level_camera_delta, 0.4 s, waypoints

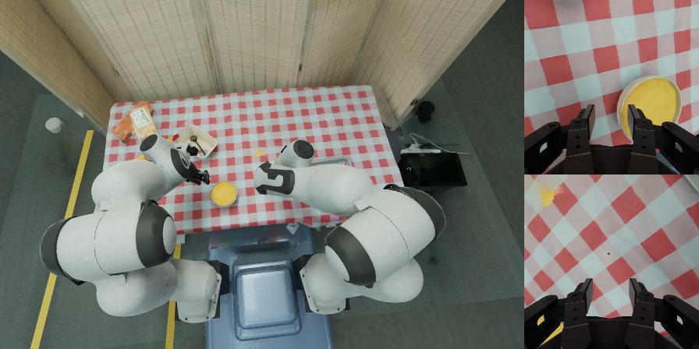R 42 1032 397, -25 97 7, 81 25 -53, 40. L -255 1037 389, 31 95 -5, 95 -32 -8, 36. Camera 1141, 0 93 38, 100 0 0

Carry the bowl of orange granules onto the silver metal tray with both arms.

R442501485507479505501 L508495478502508493503
